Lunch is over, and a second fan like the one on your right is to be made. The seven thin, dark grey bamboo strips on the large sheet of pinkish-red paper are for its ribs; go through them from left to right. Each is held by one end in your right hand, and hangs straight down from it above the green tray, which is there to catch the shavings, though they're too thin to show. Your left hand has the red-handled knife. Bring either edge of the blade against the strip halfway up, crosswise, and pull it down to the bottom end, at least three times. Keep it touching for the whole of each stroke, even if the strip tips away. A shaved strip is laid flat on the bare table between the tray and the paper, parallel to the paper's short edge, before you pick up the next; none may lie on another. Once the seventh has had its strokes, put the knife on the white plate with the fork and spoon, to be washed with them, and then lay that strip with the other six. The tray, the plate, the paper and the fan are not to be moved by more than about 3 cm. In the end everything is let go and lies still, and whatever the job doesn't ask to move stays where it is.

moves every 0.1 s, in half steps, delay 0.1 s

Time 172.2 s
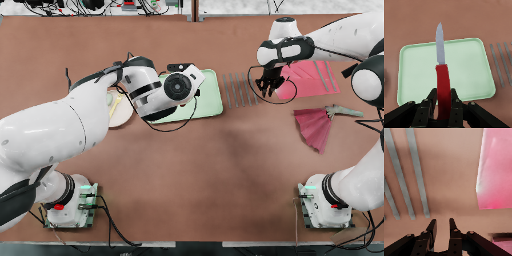C569 R589746385506594466599499513025e614604321 L487707364499589545600500502027e408595265

R603484505513496505500
R572492501511496504500
R572494501511496504500
R574494505511494504500
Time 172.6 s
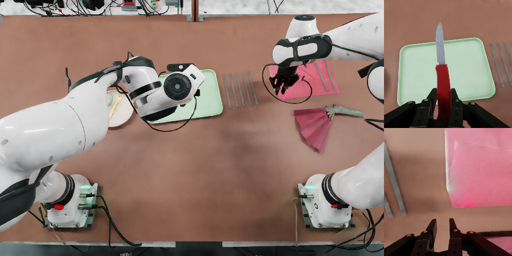C569 R602743386505595470599499513025e619600318 L488707364499589545600500502027e408595265

R589494509513494505500
R572496506511496504500
R577496506511496504500
R581496506511496504500
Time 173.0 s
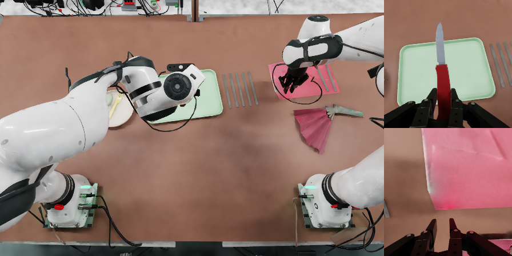C569 R613743388504597475599499514025e623598316 L488707364499589545600500502027e408595265

R591498508513494505500
R572498506511494504500
R576498504511496504500
R579498507512496503500
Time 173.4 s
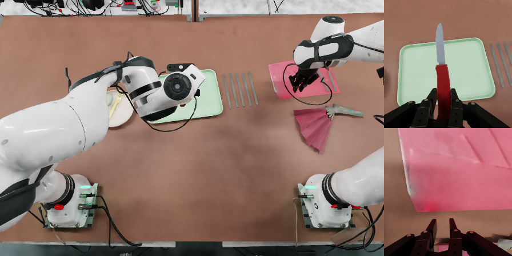C569 R624743390503598479599500515025e626597315 L488707364499589545600500502027e408595265

R591500508514494503500
R572500506511494504500
R576502504511496504500
R579502507511496504500
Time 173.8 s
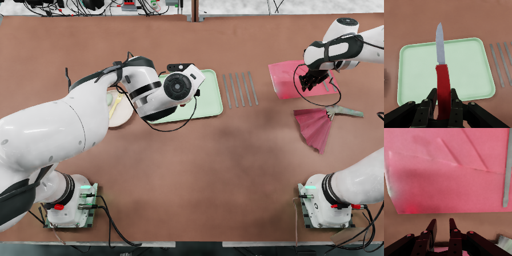C569 R635744391503599484599500516025e629597315 L488707364499589545600500502027e408595265

R589504509512496503500
R570504506511496504500
R575508507511496504500
R576512508512496503500
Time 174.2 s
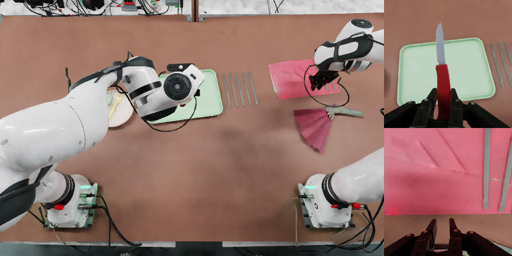C569 R647744393503599488598499517025e632596315 L488707364499589545600500502027e408595265

R581514511513496505500
R567514508511498504500
R560518509509500505500
R550522511509500505500
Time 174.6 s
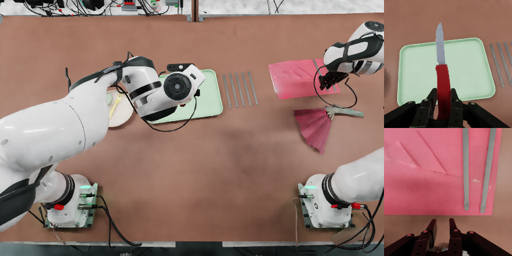C569 R657744394503600493598498519025e636596315 L488707364499589545600500502027e408595265

R544524511509500507500
R542526510507500506500
R536524508507500506500
R530522509506500504500
